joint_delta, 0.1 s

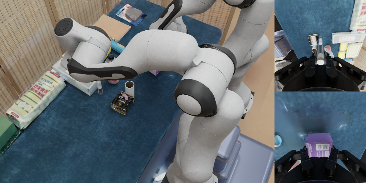R joints -31 3 34 -158 53 158 10, 379 -204 66, 7 33 -94, -98 20 0, 58. L joints 28 -9 -32 -123 -23 113 -121, 497 136 327, -4 -28 -96, 99 -14 0, 21. Camera -29 699 1281, 28 -48 -83, -87 -50 0

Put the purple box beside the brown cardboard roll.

R542545518540450520556460 L500500500500500500500479
